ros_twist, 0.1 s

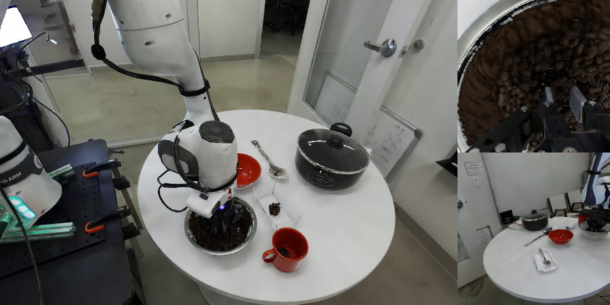R 432 -212 34, 2 -1 -100, 98 -21 2, 23. Camera 260 -578 658, 36 68 -64, 90 -44 3

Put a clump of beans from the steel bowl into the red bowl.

twist: {linear: {x: -0.014, y: 0.005, z: 0.000}, angular: {x: 0.00, y: 0.00, z: 0.00}}
gripper: {position: 0.000}
